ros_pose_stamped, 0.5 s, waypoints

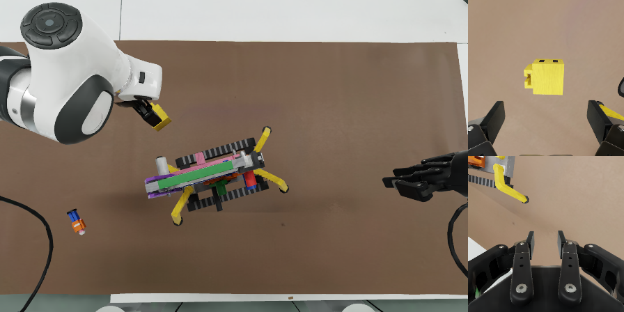R 472 -330 261, -3 33 -94, 47 -83 -30, 35. L 666 230 138, 4 3 -100, -78 -63 -5, 87. Camera 462 0 748, 11 0 -99, 0 -100 0
right_pose: {position: {x: 0.4721, y: -0.3300, z: 0.2608}, orientation: {x: -0.957, y: -0.239, z: -0.026, w: 0.164}}
right_gripper: {position: 0.0351}
left_pose: {position: {x: 0.6662, y: 0.2302, z: 0.1376}, orientation: {x: -0.901, y: 0.432, z: -0.011, w: 0.025}}
left_gripper: {position: 0.0874}

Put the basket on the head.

right_pose: {position: {x: 0.4700, y: -0.3299, z: 0.2612}, orientation: {x: -0.957, y: -0.238, z: -0.028, w: 0.164}}
left_pose: {position: {x: 0.6767, y: 0.2299, z: 0.0682}, orientation: {x: -0.901, y: 0.434, z: 0.002, w: 0.001}}
left_gripper: {position: 0.0872}
